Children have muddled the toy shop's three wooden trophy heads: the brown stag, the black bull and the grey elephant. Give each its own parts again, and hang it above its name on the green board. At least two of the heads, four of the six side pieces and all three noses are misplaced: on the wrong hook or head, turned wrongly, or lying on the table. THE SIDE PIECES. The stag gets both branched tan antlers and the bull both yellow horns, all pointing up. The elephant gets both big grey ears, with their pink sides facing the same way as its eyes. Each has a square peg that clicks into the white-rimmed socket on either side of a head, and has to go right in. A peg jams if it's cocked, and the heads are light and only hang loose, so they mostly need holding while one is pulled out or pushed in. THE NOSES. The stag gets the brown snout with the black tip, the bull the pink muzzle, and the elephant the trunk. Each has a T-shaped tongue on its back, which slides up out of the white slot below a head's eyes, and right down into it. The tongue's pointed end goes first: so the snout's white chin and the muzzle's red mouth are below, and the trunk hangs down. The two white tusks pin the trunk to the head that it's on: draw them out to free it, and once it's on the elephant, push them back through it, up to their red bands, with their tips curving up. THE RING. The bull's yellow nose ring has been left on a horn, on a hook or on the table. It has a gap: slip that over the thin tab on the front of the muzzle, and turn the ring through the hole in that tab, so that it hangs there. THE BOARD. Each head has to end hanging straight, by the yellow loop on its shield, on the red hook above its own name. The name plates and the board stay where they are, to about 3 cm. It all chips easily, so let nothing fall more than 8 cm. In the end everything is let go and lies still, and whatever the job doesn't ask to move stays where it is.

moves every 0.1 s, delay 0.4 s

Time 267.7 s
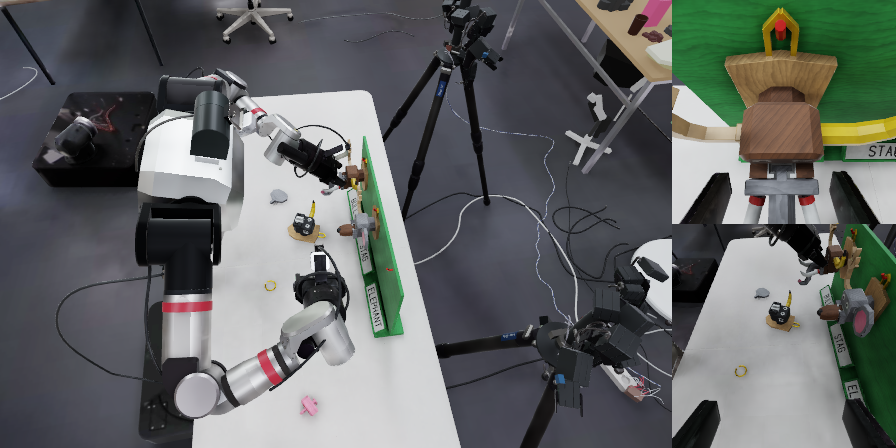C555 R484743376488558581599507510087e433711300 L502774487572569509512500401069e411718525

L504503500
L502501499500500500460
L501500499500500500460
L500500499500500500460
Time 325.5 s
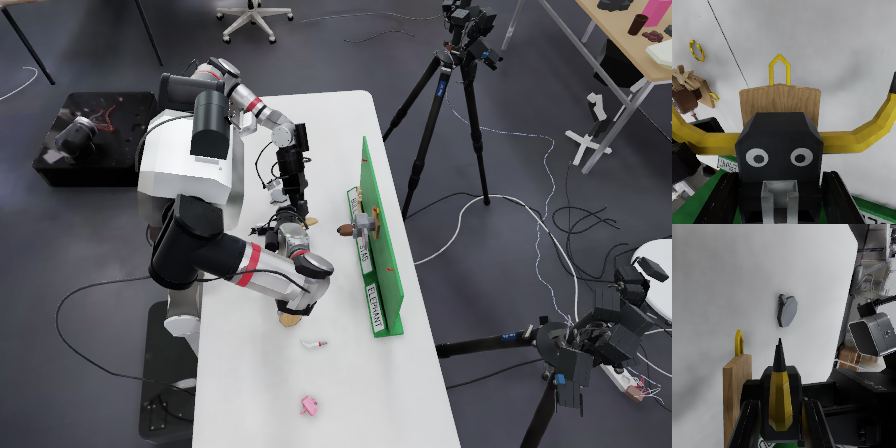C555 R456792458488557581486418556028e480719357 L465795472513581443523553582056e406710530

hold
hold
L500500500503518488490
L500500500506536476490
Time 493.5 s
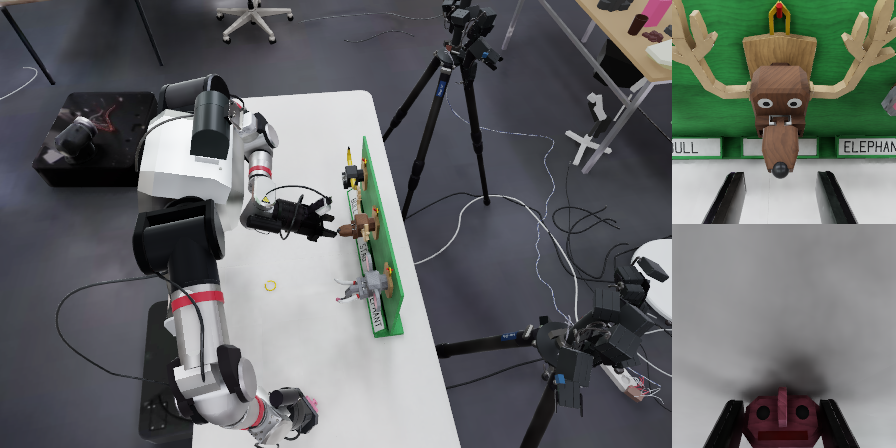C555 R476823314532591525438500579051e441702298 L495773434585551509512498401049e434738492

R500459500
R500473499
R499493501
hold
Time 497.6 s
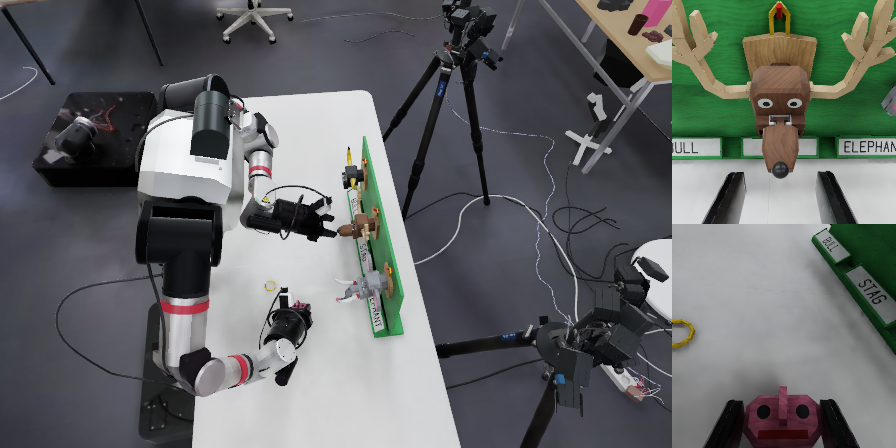C555 R467815391523549584597480485052e420731317 L495773434585551509512498401049e434738492

hold
hold
hold
hold
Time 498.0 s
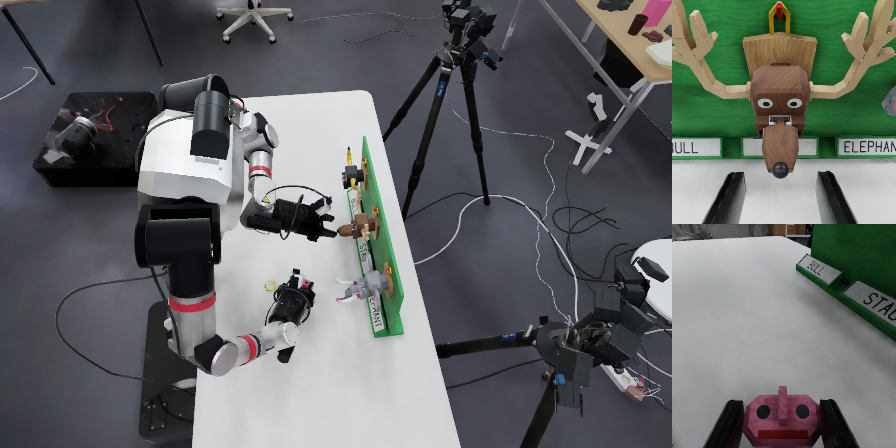C555 R468815409525538589596500473052e423739328 L495773434585551509512498401049e434738492

R500504500
R500508500
R501509500
R502508500
R502506500
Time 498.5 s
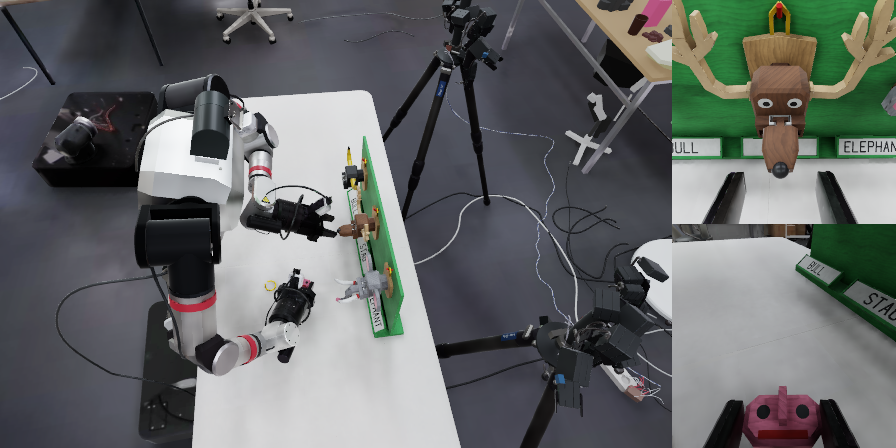C555 R468815409524538589596500474052e423739329 L495773434585551509512498401049e434738492

R502504499
R502502499500500500514
R501501499499500500512
R501501499499501500509
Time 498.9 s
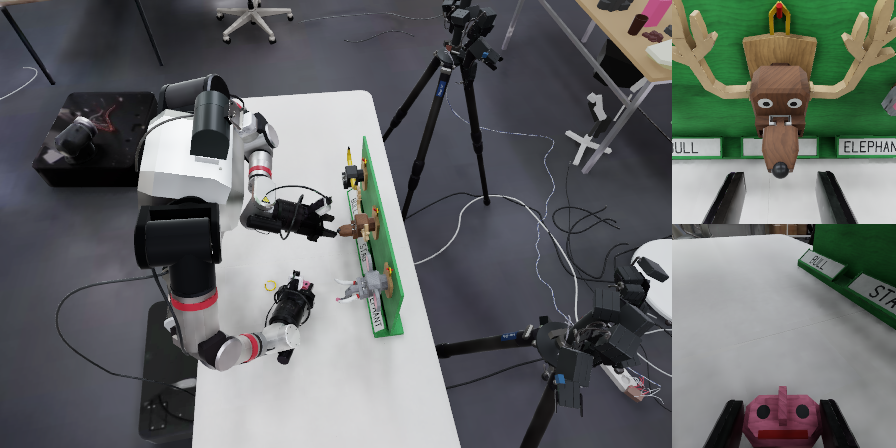C555 R468819409524538589597500474052e424741332 L495773434585551509512498401049e434738492

hold
hold
hold
R498491486
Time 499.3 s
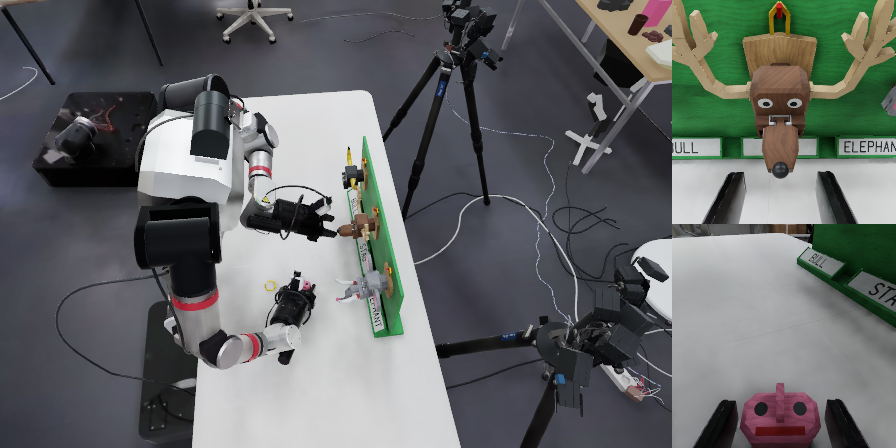C555 R468819409524538589597500474062e424741332 L495773434585551509512498401049e434738492

R495481472
R500474463496506502500
R506468463494511504500
R508464463493513505500
R509464462492513505500
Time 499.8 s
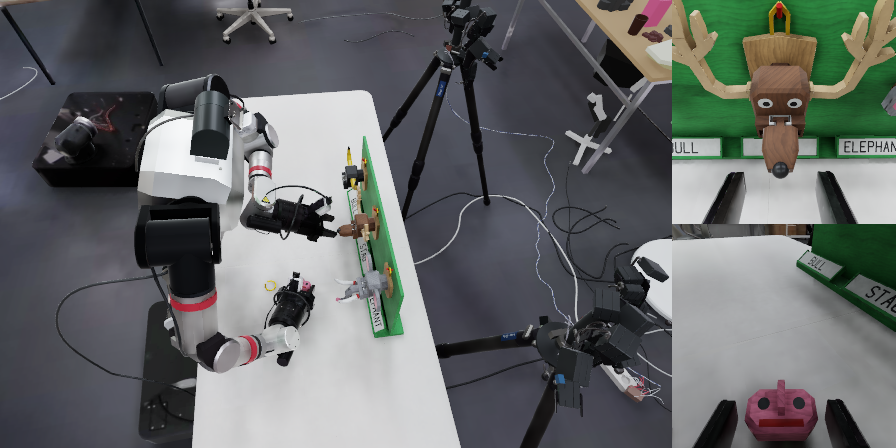C555 R467817405524538589596500474062e423738328 L495773434585551509512498401049e434738492

R504479479496507502500
R500494495
hold
hold
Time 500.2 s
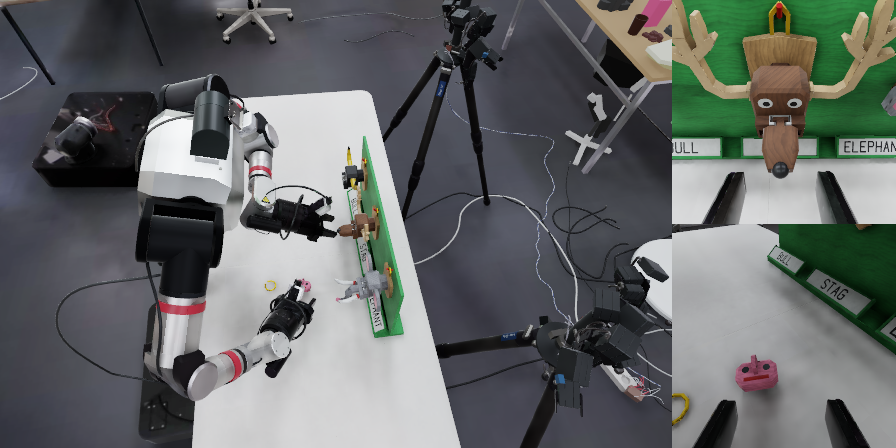C555 R470803389536548580591503458062e416726312 L495773434585551509512498401049e434738492

hold
L499503500499499502500e499501499
L497510498494496507500e495503497
L493519496487492512500e491506494
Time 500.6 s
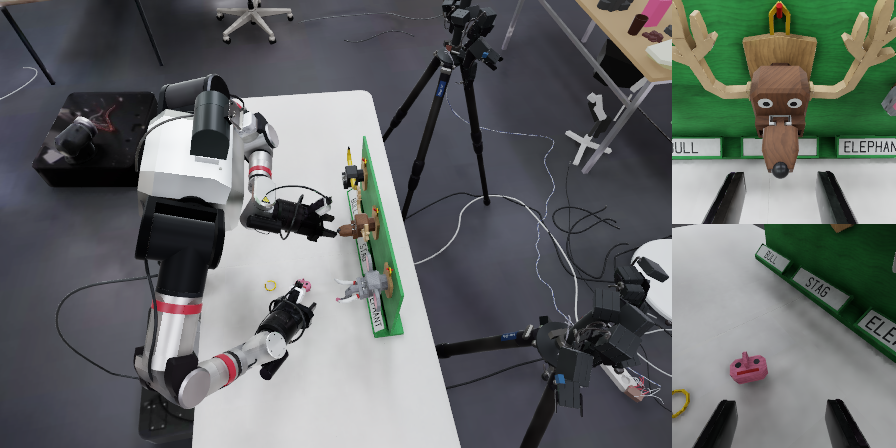C555 R471800386538550578589503455062e415721307 L495773434585551509512498401049e434738492

L488525493482488517500e486508491
L483529491478484521500e483509489
L480529487475481523500e481509488
L478526485474480523500e480508488
L478520483473480522500e479507489
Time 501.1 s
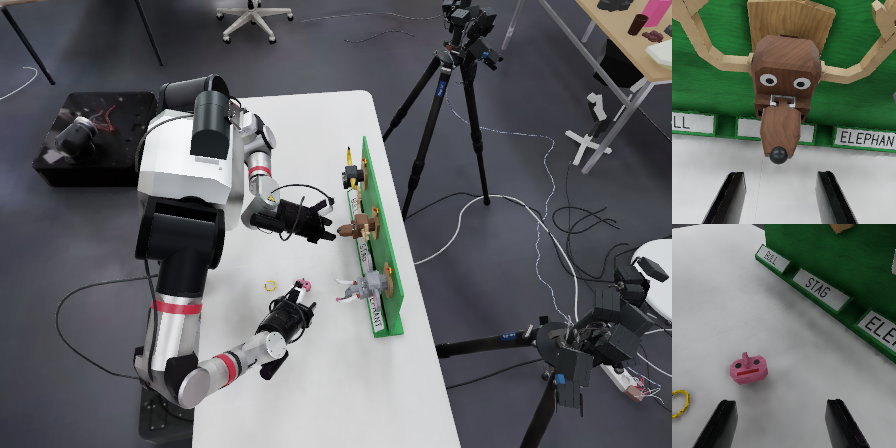C555 R471800386538550578589503454062e415721307 L492779433577563509521488403049e431740491

L480515483475481521500e480506489
L484510485478483518500e483505490
L488505488483486513500e487503493
L493503493491491507500e492502495
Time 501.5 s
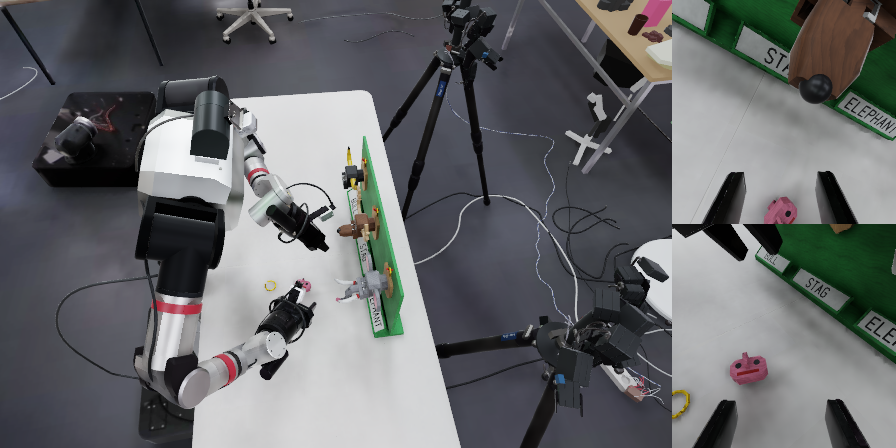C555 R471800386538550578589503455062e415721307 L484790427550587498554467422049e424743486

L498501497497497503500e497501498
hold
hold
hold
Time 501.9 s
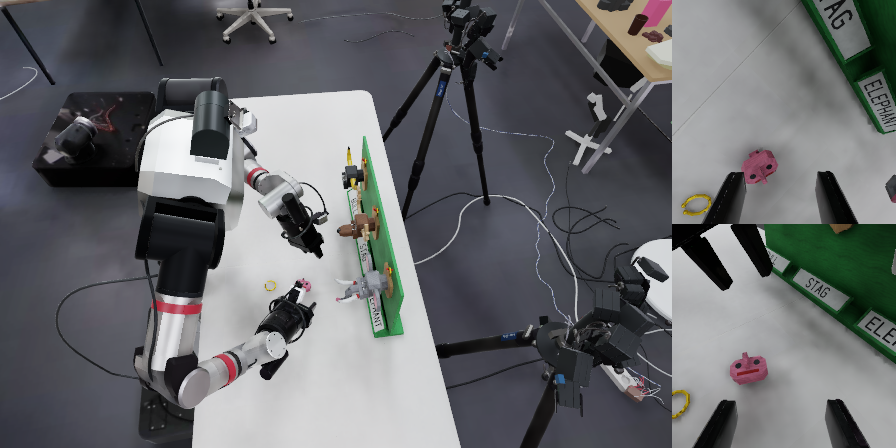C555 R471800386538550578589503455062e415721307 L478794422531593481577464447049e417745483

hold
L498504495498499502500e503500499
L494514486496496509500e512499497
L489525478494491517500e524498493
L487528475494488520500e531496491
L488526479496486521500e531494491
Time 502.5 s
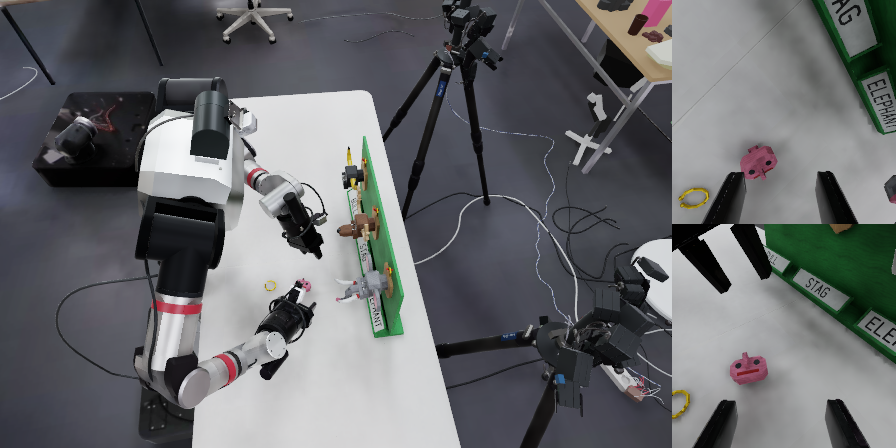C555 R471800386538550578589503455062e415721307 L477794421529594480579465449049e418745482

L491519485498487518500e527494491
L496510492499491511500e518495494
L499504496500497504500e508498497
hold
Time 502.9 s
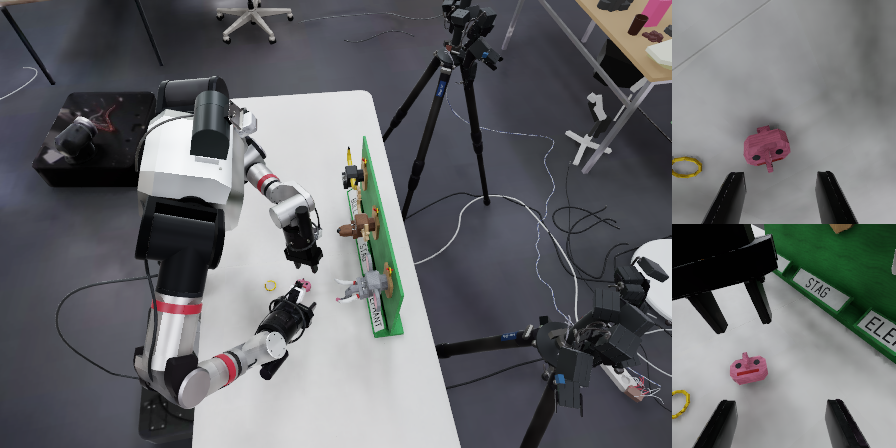C555 R471800386538550578589503455062e415721307 L471805413507597475592484465049e426744479

hold
hold
hold
L499505501500500501519
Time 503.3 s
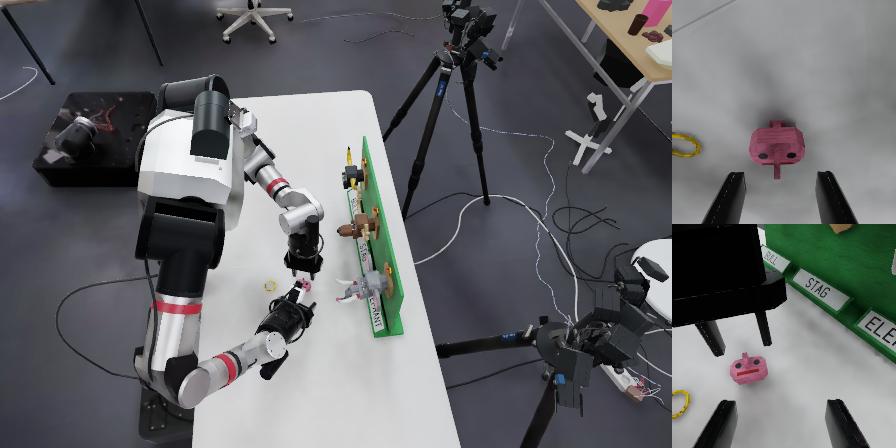C555 R471800386538550578589503455062e415721307 L470809410496597474597497475049e433742477

L498511501500500503519
L497513499500500502511
L499512497e509497502
L498513497e511496503
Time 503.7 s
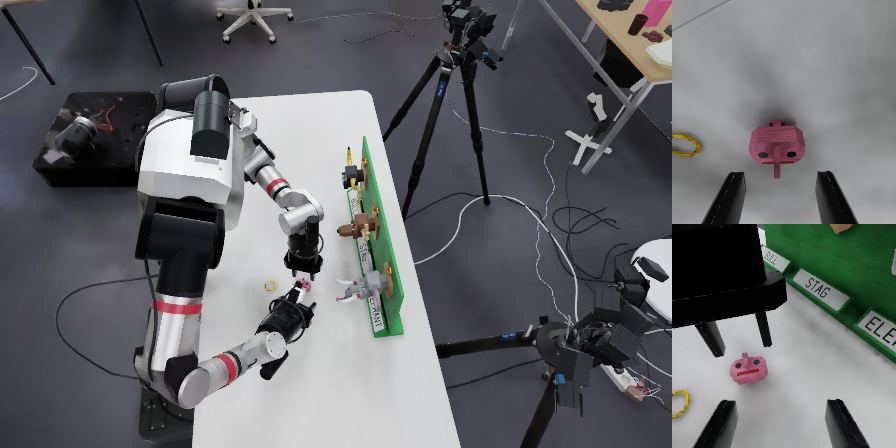C555 R471800386538550578589503455062e415721307 L470809410496597475597497475053e433742477

L500513500
L499513498
L499513496
L499508497
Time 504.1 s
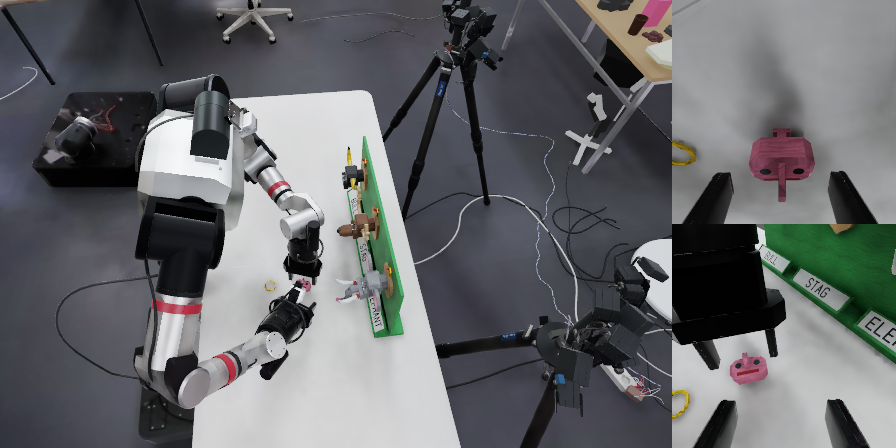C555 R471800386538550578589503455062e415721307 L468815409494596474597499475067e434742476

L500504499e510496502
L500502499500500500460e510496504
L501501502500501500460
L500500501500500500460
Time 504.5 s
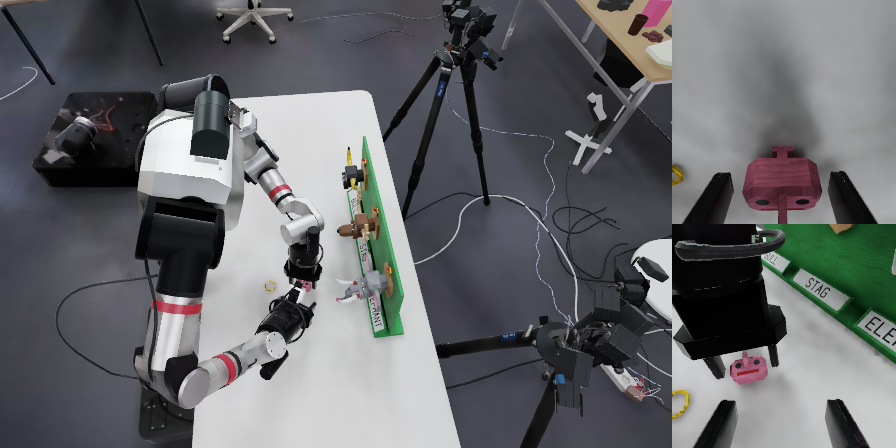C555 R471800386538550578589503455062e415721307 L468820408494596474597499475067e436741475

L500501502500500500460
L500501501500500500460
L500500501500500500460
L500494501
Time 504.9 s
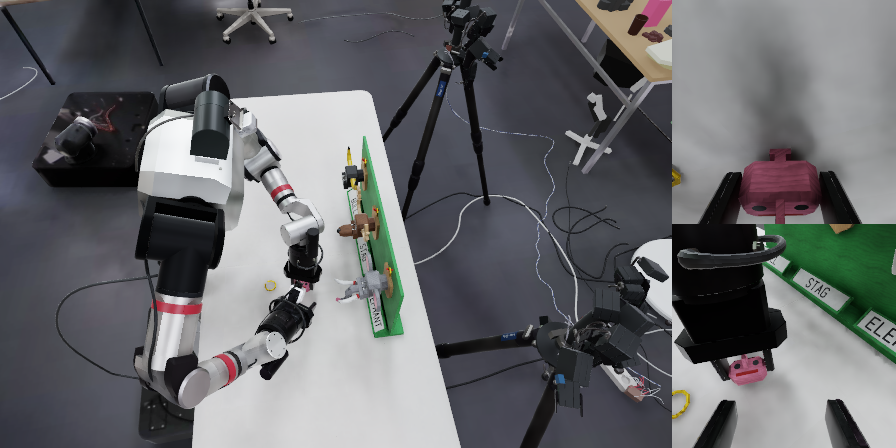C555 R471800386538550578589503455062e415721307 L468820407494596474597499475052e438741475

L500488500
L501473499
L501460500
L502474500e510494510
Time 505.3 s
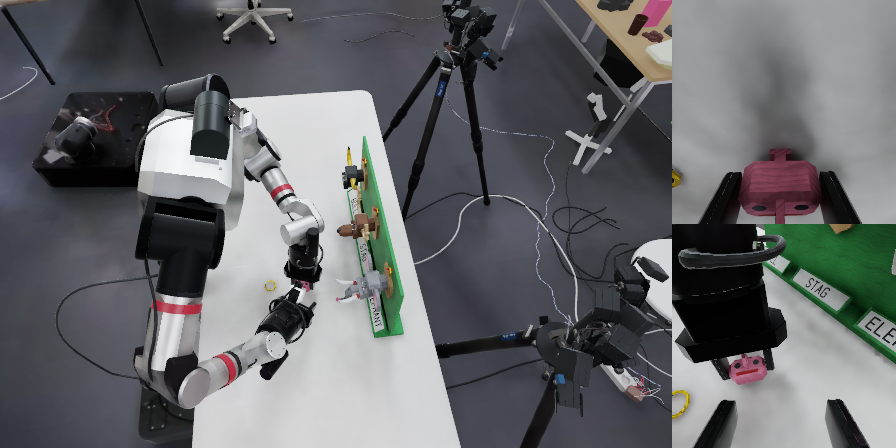C555 R471800386538550578589503455062e415721307 L468820408494596474597499475052e438740476

L502493500e508496504
hold
hold
hold
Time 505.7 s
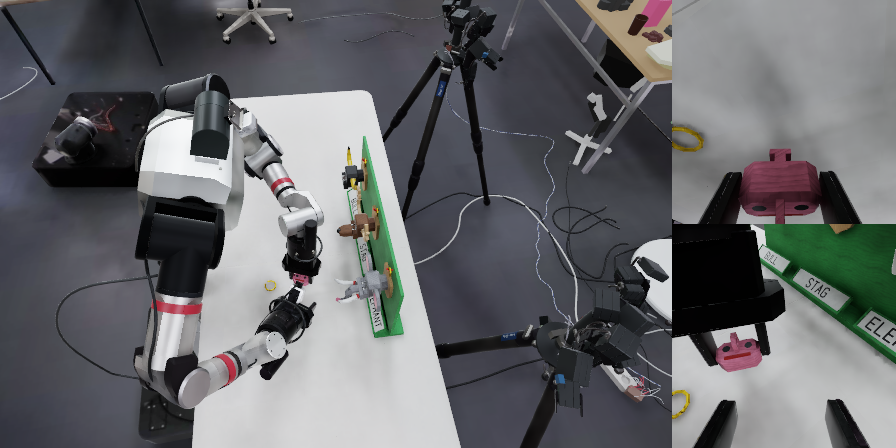C555 R471800386538550578589503455062e415721307 L468809407494596474597500475052e439740479

L500500502501501499490e500500501
L501501510503503496490e496501505
L502501521506505491490e489503511
L501501530508507488490e483504517
L501499535509508486490e479503520
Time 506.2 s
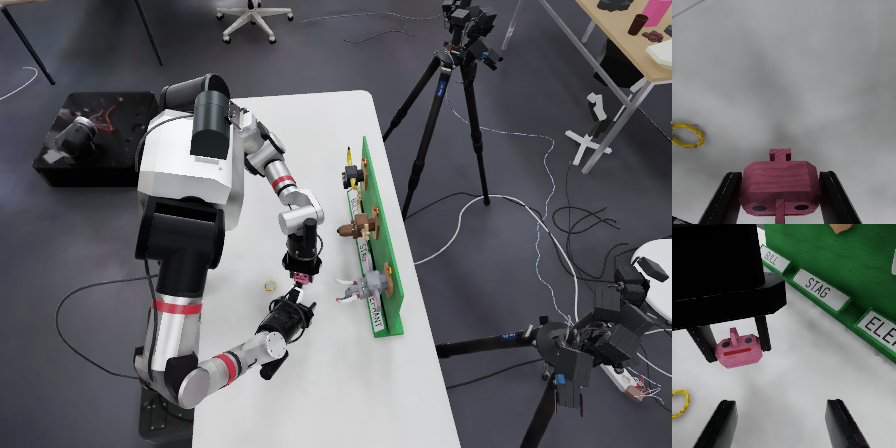C555 R471800386538550578589503455062e415721307 L468808408494596474597499475052e440739481

L502494539511508484490e476502523
L501488540511507483490e474501523
L500483538511506483490e473499523
L499480536511505484490e474498522
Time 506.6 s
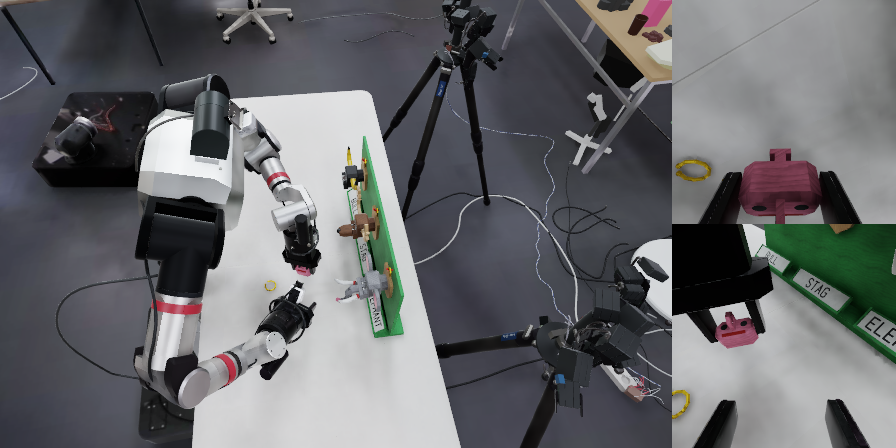C555 R471800386538550578589503455062e415721307 L470808417507598483593487466052e436739485

L499478532509504486490e476497519
L498478527507503489490e479496517
L498482520506502491490e484497512
L498489512503501495490e490498507
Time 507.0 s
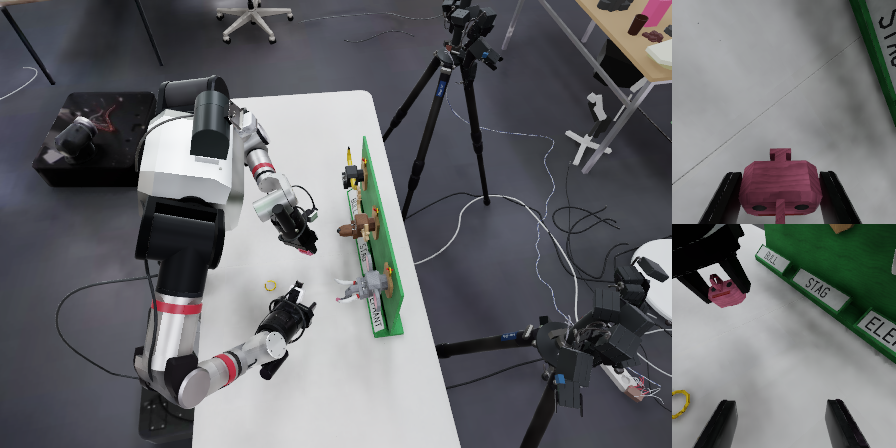C555 R471800386538550578589503455062e415721307 L472802434532595497583470453052e426740495

L498497505e496499503
L500499502
hold
hold
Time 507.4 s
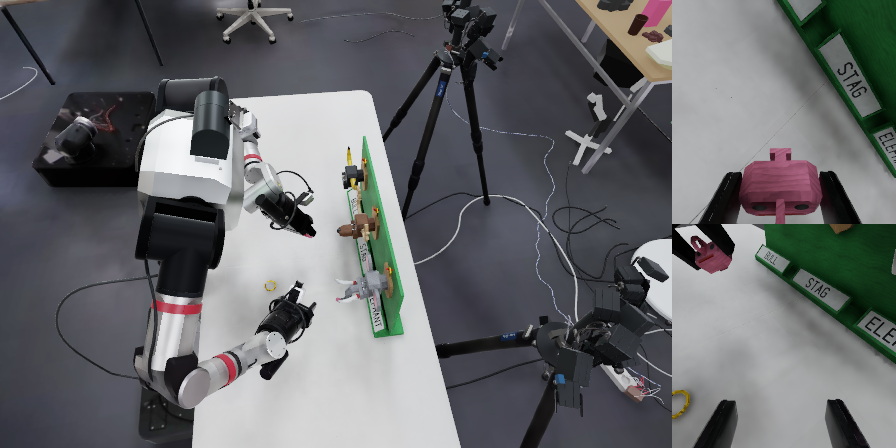C555 R471800386538550578589503455062e415721307 L472793443547588504576462447052e419739501

hold
L503500505502500498490e500499502
L510499517508503493490e503495509
L518498532514507488490e507488518
L526493544520511484490e511482526
L530486551524515481490e513476530
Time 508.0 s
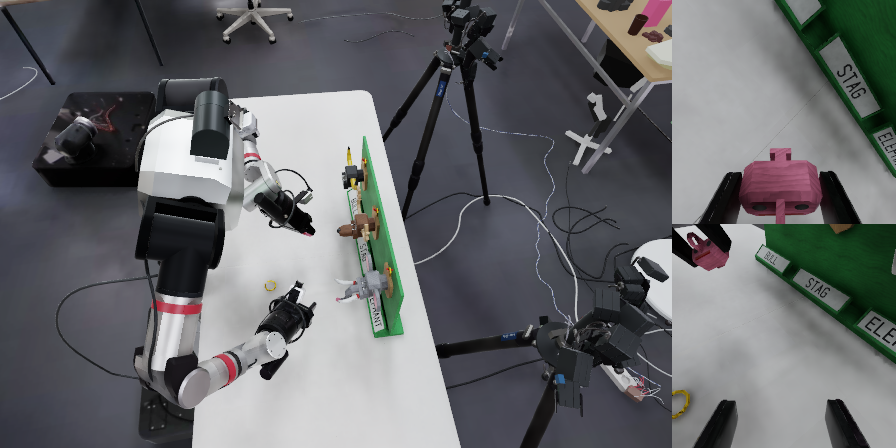C555 R471800386538550578589503455062e415721307 L472793444548588505575462446052e418738502

L532479552526518480490e513471533
L530474551528519480490e512468532
L526470546527519481490e510467529
L520470538525518484490e508467525
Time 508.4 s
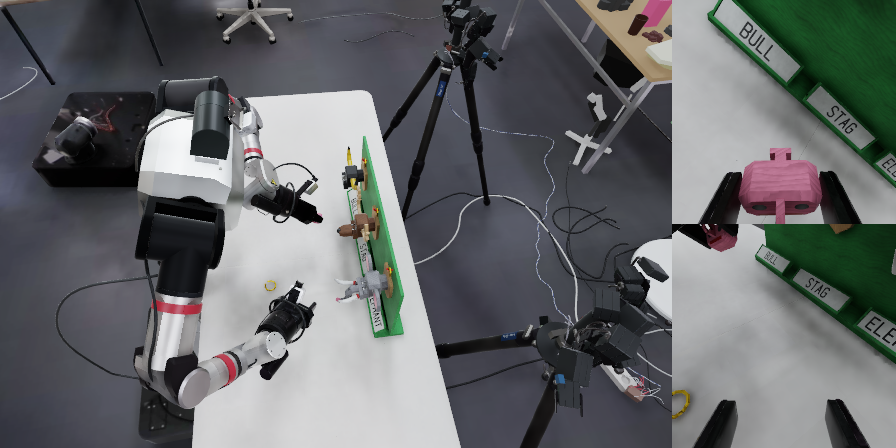C555 R471800386538550578589503455062e415721307 L481790459566573517560463429052e421732510

L514474530522516487490e506471520
L509480521517512491490e503477515
L505488513510507495490e502485509
L502495504503503498490e501494504
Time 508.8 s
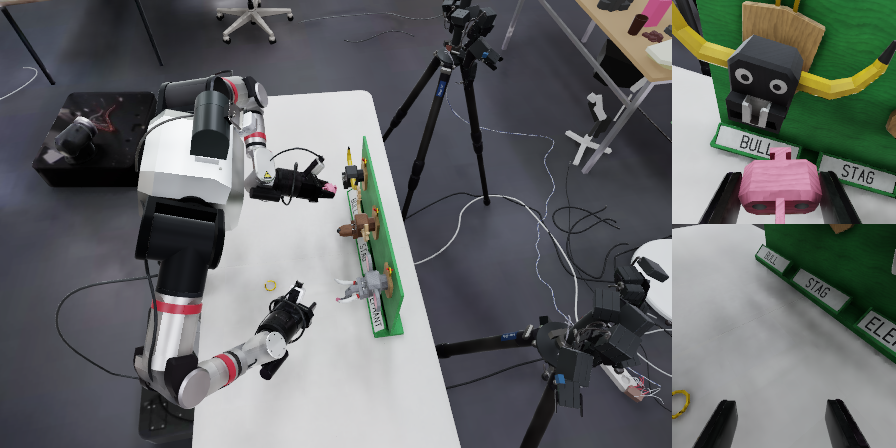C555 R471800386538550578589503455062e415721307 L493779479588543518528482406052e426720522

hold
hold
hold
hold
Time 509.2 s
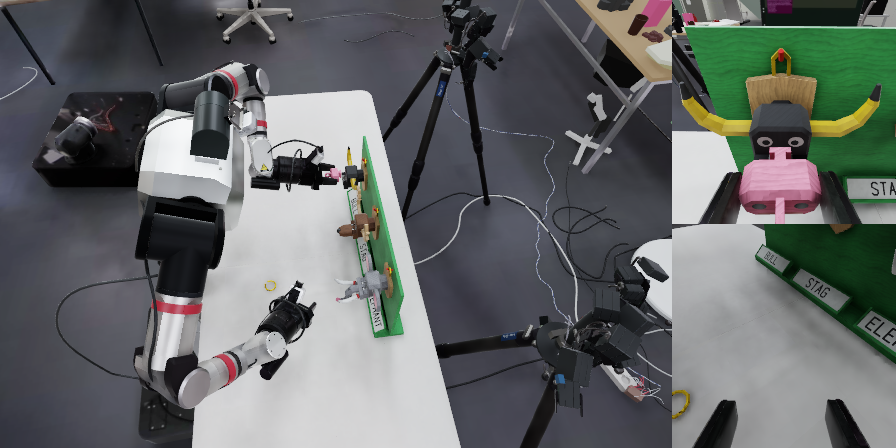C555 R471800386538550578589503455062e415721307 L496771486595529512512500401052e427711528

L503501501
L506503501
L508503501501501499490
L509503501
L505505500
L502507499
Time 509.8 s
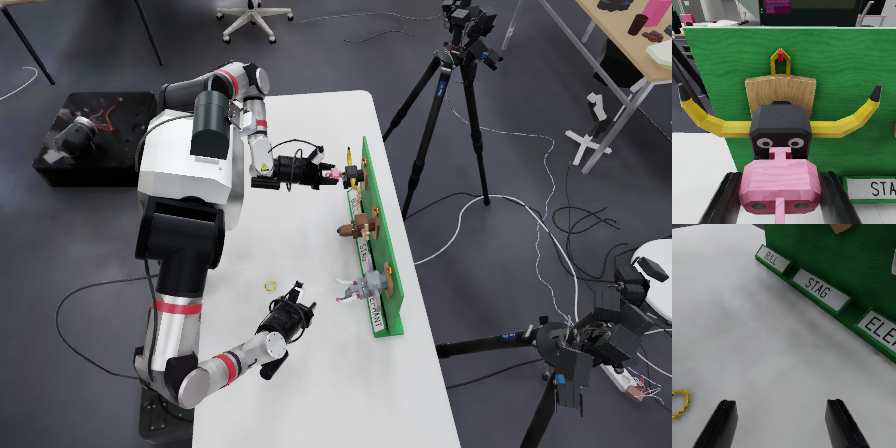C555 R471800386538550578589503455062e415721307 L497772487595529511512500401052e427711528

L500505499
L501503500
L503503500
L502505500
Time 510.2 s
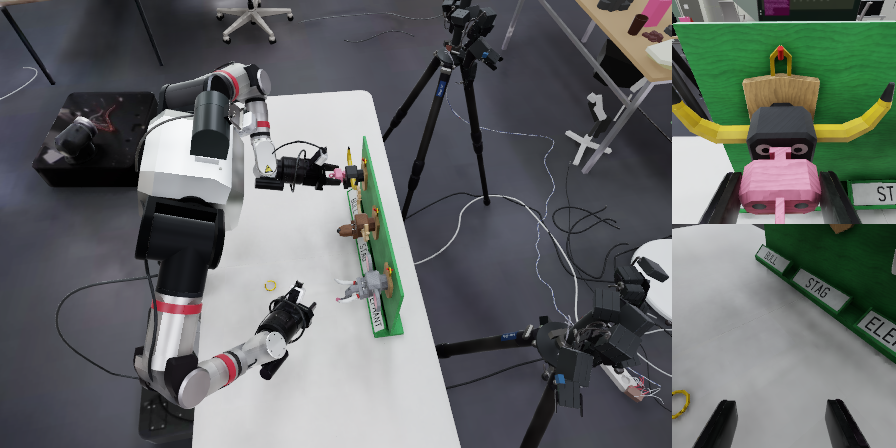C555 R471800386538550578589503455062e415721307 L500774487595528511511500401052e428712527

L500506500
L499506499
L499504500
L499504500
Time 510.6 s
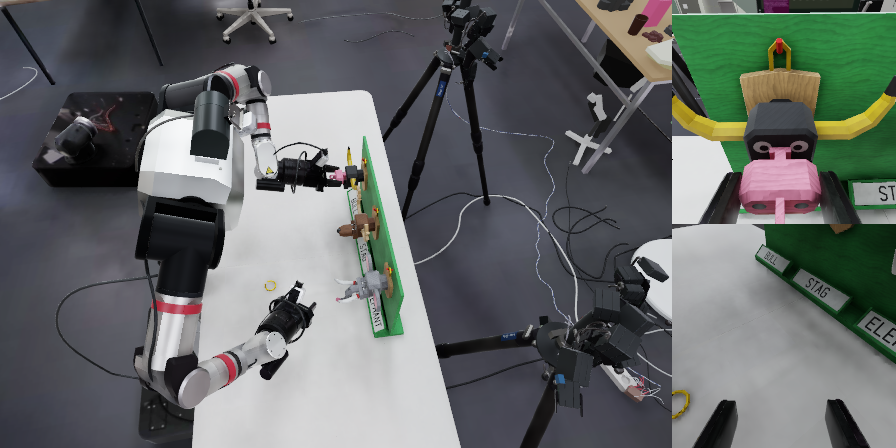C555 R471800386538550578589503455062e415721307 L500775487595528510511500401052e429713526

L499505500
L499506500
L499505500
L499504499
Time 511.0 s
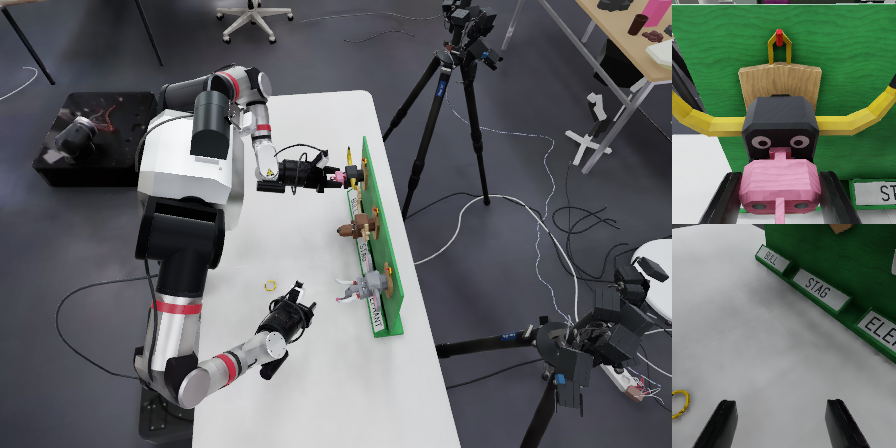C555 R471800386538550578589503455062e415721307 L500777487596528510511500401052e429714525

L500504499
L500505500
L499505500
L499503500
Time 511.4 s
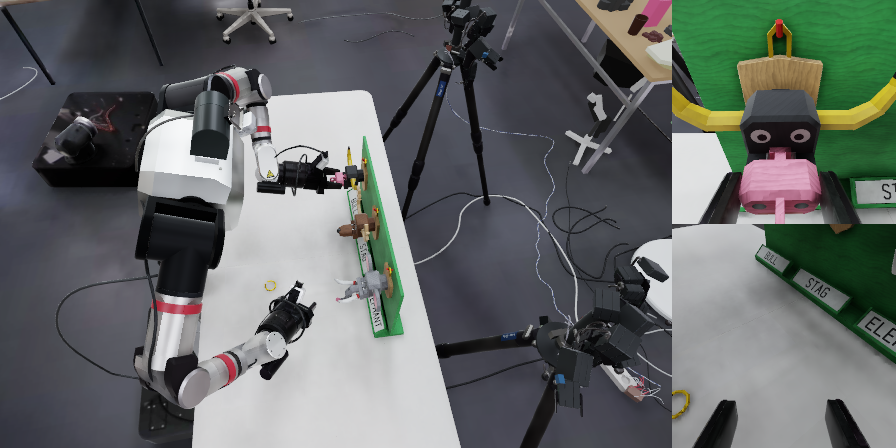C555 R471800386538550578589503455062e415721307 L500778487596528510511500401052e429715525

L500503500
L500504500
L499505500
L499505500
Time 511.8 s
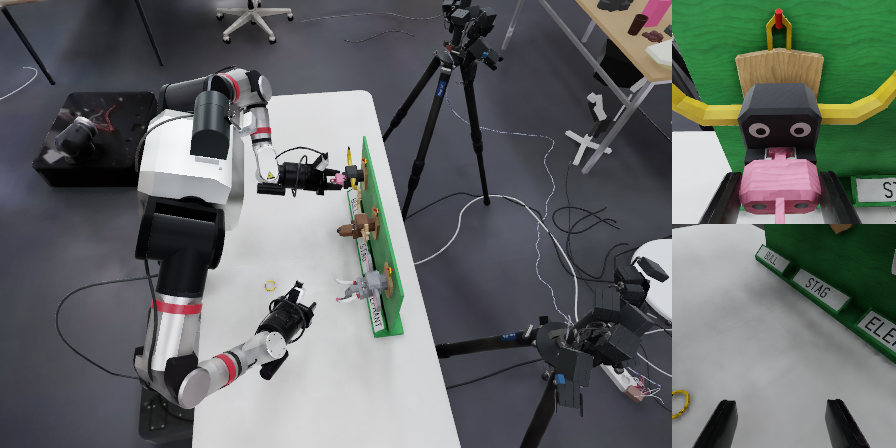C555 R471800386538550578589503455062e415721307 L500780487595528510511500401052e429716524

L499505500
L500500500500500500490
hold
hold
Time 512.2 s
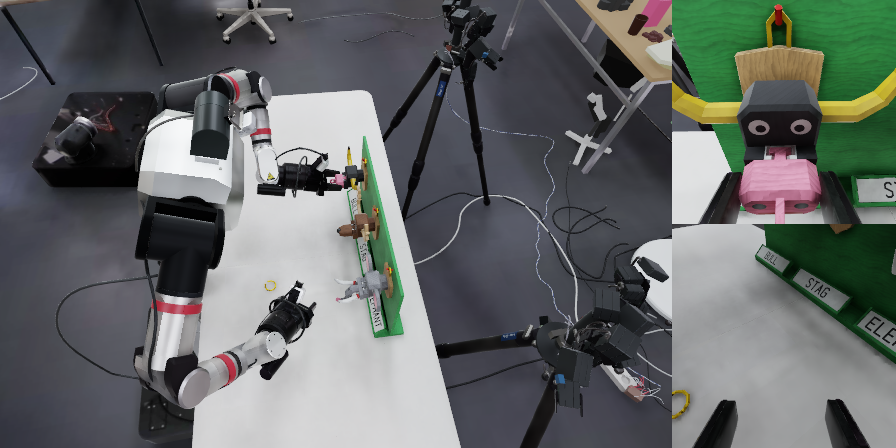C555 R471800386538550578589503455062e415721307 L500780487596527510511500401052e429716524

hold
L500501500500500500514
L500501500500500500514
L500501500500500500512
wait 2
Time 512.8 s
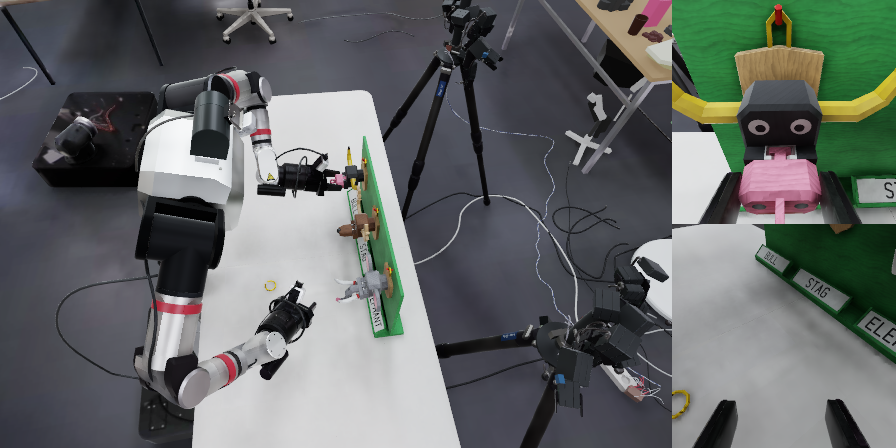C555 R471800386538550578589503455062e415721307 L500780487596527510511500401052e429716524

hold
hold
L488492499
L477485497
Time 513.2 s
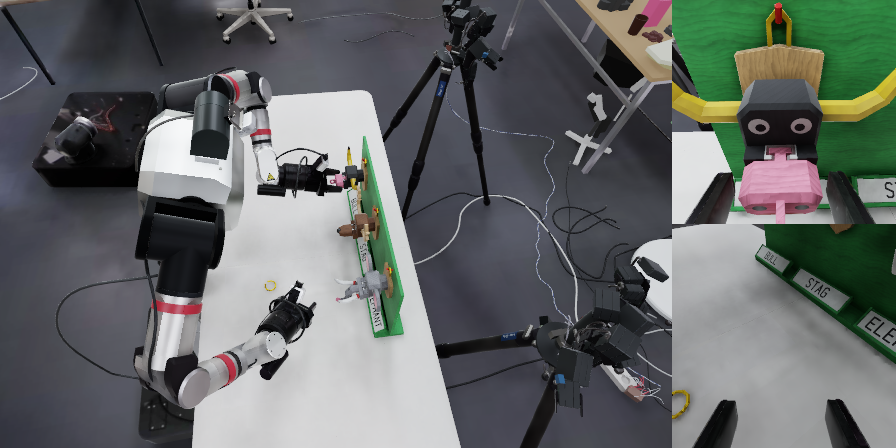C555 R471800386538550578589503455062e415721307 L501781487596527510511500401065e428716524

L471484498
L472484498
L483491499
L495498500
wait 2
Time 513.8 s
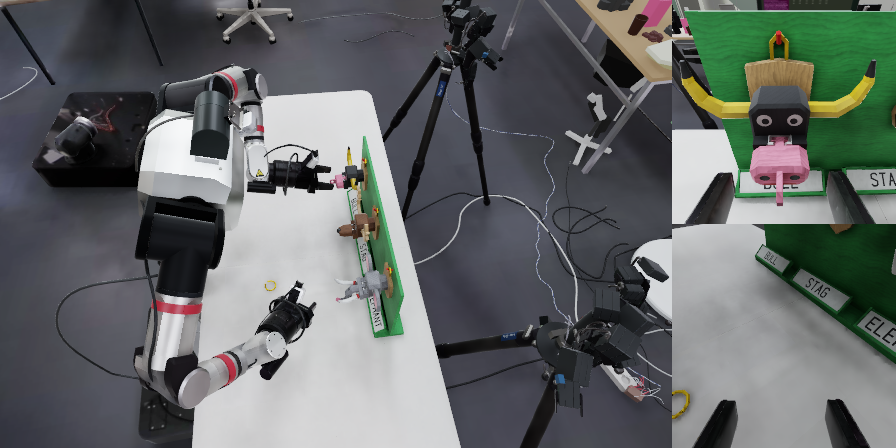C555 R471800386538550578589503455062e415721307 L492774486596526510511500401065e425714526

R501496504500497498500e502500499
R502485513500490490500e507500499
R504470525501480479500e513500498
R500459534502470471500e518500498
R494452536502463463500e522499498
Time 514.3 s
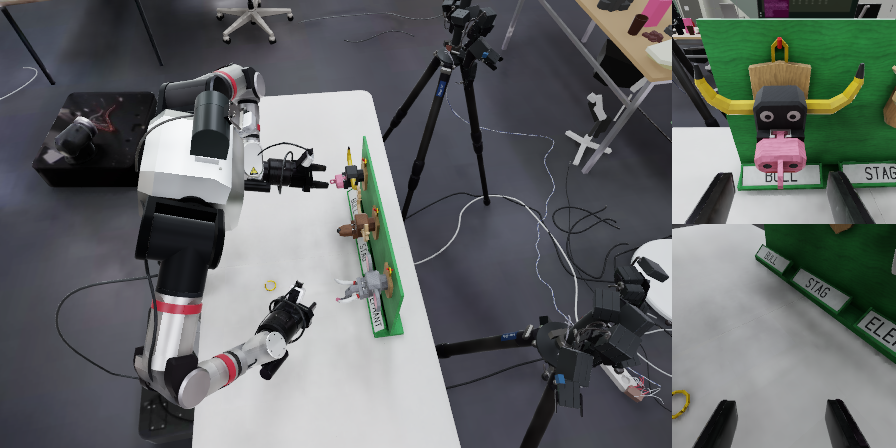C555 R471800386538550578589502455062e415721307 L489773486596527510511500401065e424713527

R488450533502459457500e525497498
R479455527501456453500e527496498
R473463518501454451500e527495498
R472473507500454452500e527494499
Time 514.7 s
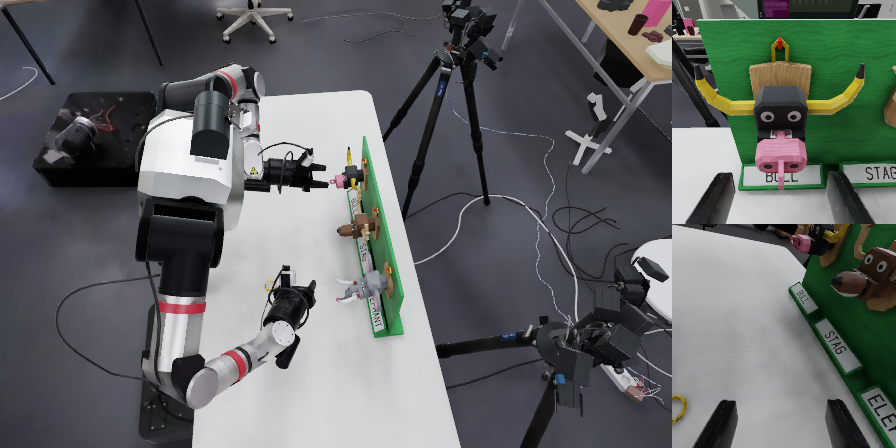C555 R470786397523538590595470489062e421720306 L489773486596527510511500401065e424713527

R477483496499456454500e526492499
R483492488498459457500e524492500
R490498484498463463500e521492500
R497501484497469470500e518493501
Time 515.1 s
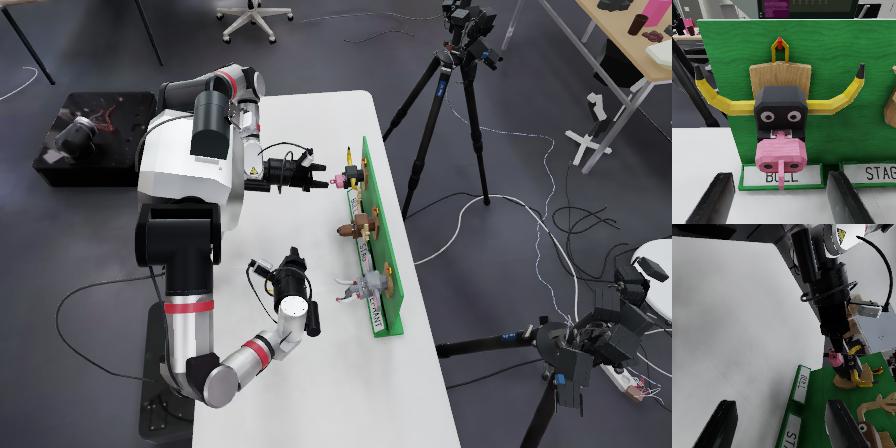C555 R460770406484535592541417539062e431718305 L489773486596527510511500401065e424713527

R502502486497478477500e513494500
R502500492499488487500e507496500
R501500497500495496500e503499500
hold
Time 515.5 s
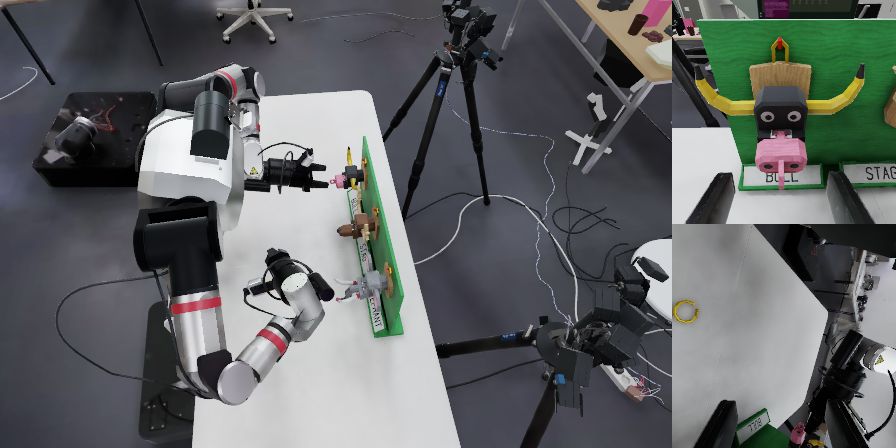C555 R453767401460556573463418543062e440715305 L489773486596527510511500401065e424713527

hold
hold
hold
R500501501500499498500e502500501
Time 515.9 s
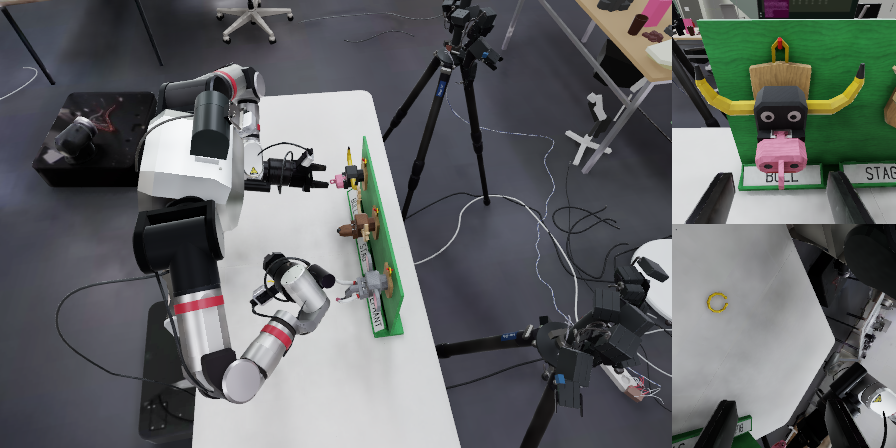C555 R453767398458564565443426536062e443714305 L489773486596527510511500401065e424713527

R497505501499493495500e506502503
R493510501499486490500e512504508
R492515502498479486500e518505511
R492518500497473482500e524505515
R497520498497468478500e528504518
R502522495496464475500e531502522
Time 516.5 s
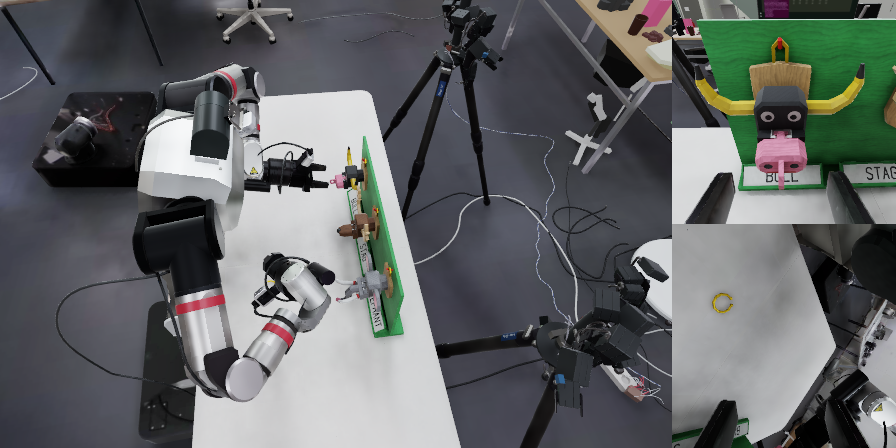C555 R452769398458567561437430533062e445714306 L489773486596527510511500401065e424713527

R510522494495460473500e534499525
R519520492494458471500e536495527
R529516491492458470500e535491528
R537511491491458469500e534488529
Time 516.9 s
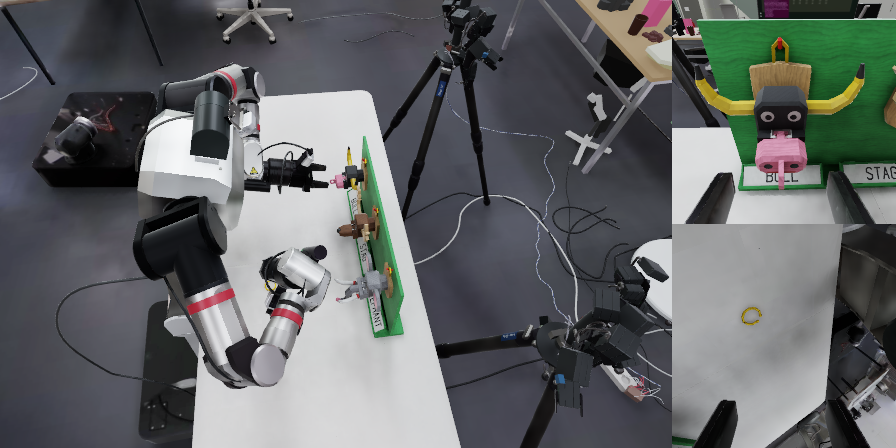C555 R451778397458582539412453503062e455716312 L489773486596527510511500401065e424713527

R545504494490458469500e532484529
R549496496489461470500e529481529
R550489500489465471500e525479526
R547484502489469474500e521480524
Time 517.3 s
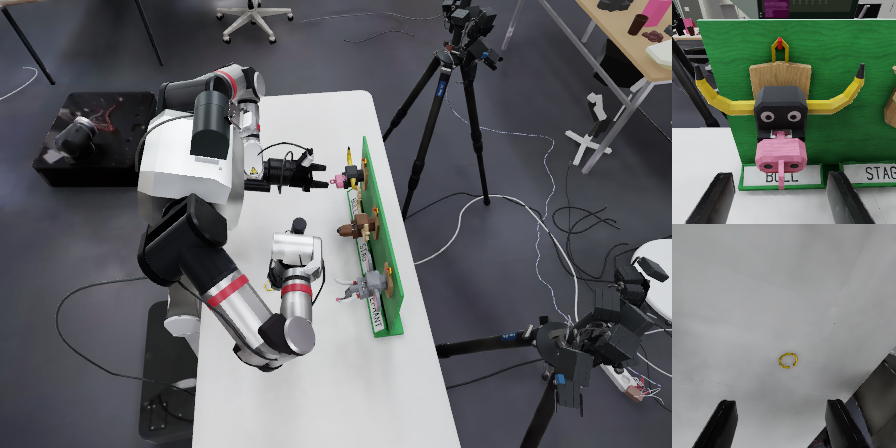C555 R461786393484598508415490449062e470713323 L489773486596527510511500401065e424713527

R541482504490473477500e517480520
R534482505492478480500e513483516
R524485505494484486500e509487512
R513491503497491492500e505492507
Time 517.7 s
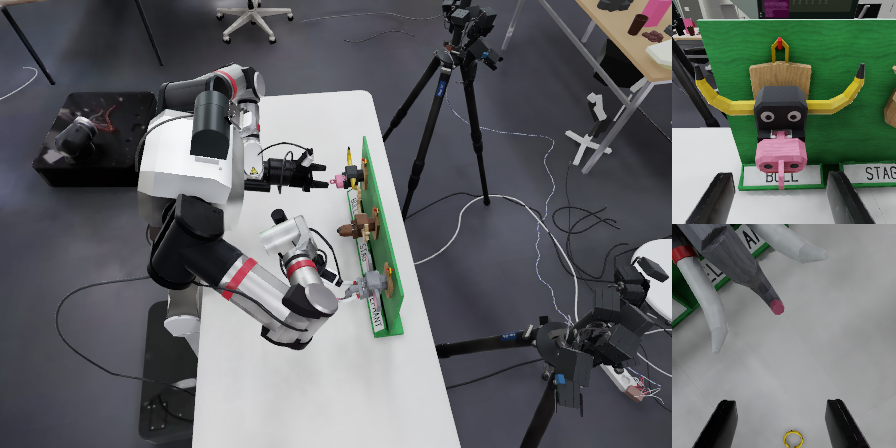C555 R482784391527596494455507411062e481706335 L489773486596527510511500401065e424713527

R504496502499497497500e502497503
hold
hold
hold
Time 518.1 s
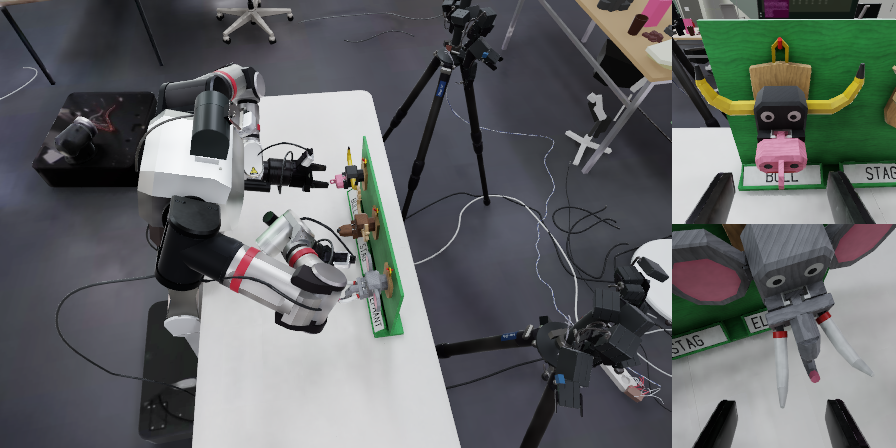C555 R495777392552585495484504401062e487700341 L489773486596527510511500401065e424713527

hold
R503503500498499500460
R504506499497499501460
R504506498497499501474
R503505498498500500492
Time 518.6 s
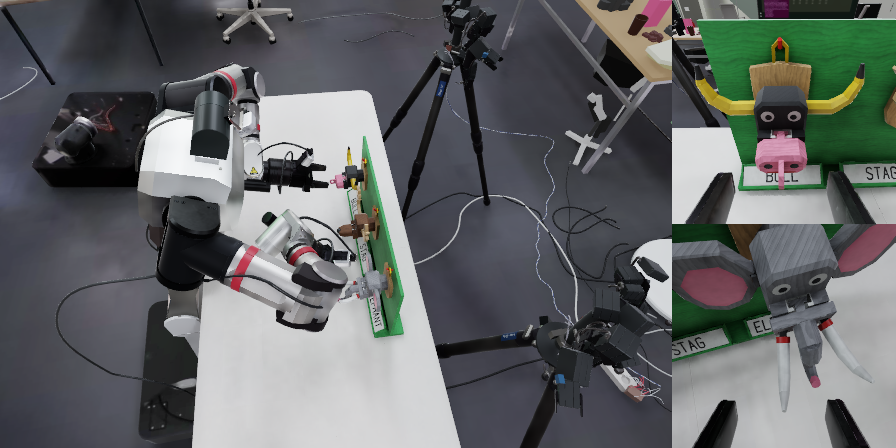C555 R495777392553585494485503401062e487699342 L489773486596527510511500401065e424713527

R503506498
R503507498
R502505498499500501500
R501505498
